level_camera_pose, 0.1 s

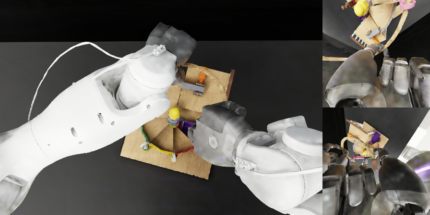R 109 664 93, 23 91 36, 85 0 -53, 31, tips -50 -75 196, -47 -114 197, -26 -77 96, -8 -80 90, 10 -86 79. L 46 759 254, 9 100 3, 11 -4 99, 6, tips -42 88 188, -41 100 188, -25 79 99, -6 81 93, 14 87 84. Camera 1030, 0 98 20, 100 0 0
R527666273523591536585500447031t500500500i500500500m500500500r500500500l500500500 L511690313509600503511496599006t500500500i500500500m500500500r500500500l500500500

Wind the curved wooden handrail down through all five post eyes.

R528667274523591536585500447029 L512690313509600503511496599000t500499500
